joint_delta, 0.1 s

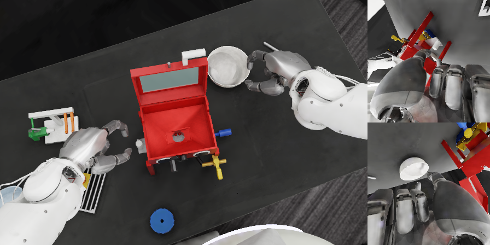R joints 85 -58 -32 92 -61 -28 -20, 540 -254 116, 32 41 -85, -85 52 -6, 31, tips -52 -75 198, -46 -110 198, -24 -75 100, -4 -78 94, 14 -85 84. L joints 96 -49 -44 92 -64 -15 8, 485 101 114, -5 -62 -78, 99 -11 3, 30, tips -47 78 197, -46 116 197, -22 76 100, -2 78 94, 15 87 84. Camera 225 53 964, 29 -11 -95, -37 -93 0

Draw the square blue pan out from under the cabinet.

R482535425596407428495502t500499500i500501500l500500500 L500500500500500500500502t500500500i500500500
